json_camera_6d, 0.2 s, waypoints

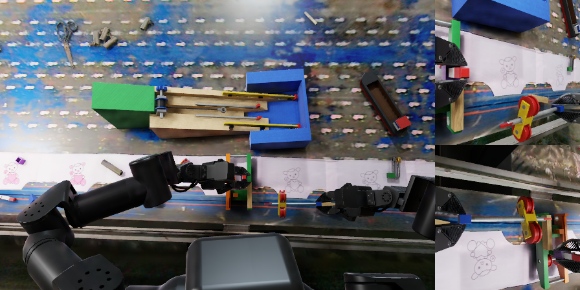R 316 179 977, -45 22 87, 1 -97 25, 12. L 89 108 1031, 75 13 64, -1 98 -19, 19. Camera 1102, -7 -24 -97
{"right": {"position": [0.316, 0.179, 0.977], "rotation": [-0.892, -0.118, -0.436, 0.007, -0.969, 0.247], "gripper": 0.012}, "left": {"position": [0.089, 0.108, 1.031], "rotation": [0.657, -0.142, -0.740, -0.007, 0.981, -0.194], "gripper": 0.019}}

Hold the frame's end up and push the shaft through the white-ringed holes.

{"right": {"position": [0.316, 0.179, 0.977], "rotation": [-0.892, -0.119, -0.435, 0.007, -0.969, 0.248], "gripper": 0.000}, "left": {"position": [0.089, 0.104, 1.032], "rotation": [0.661, -0.189, -0.726, -0.002, 0.967, -0.254], "gripper": 0.005}}
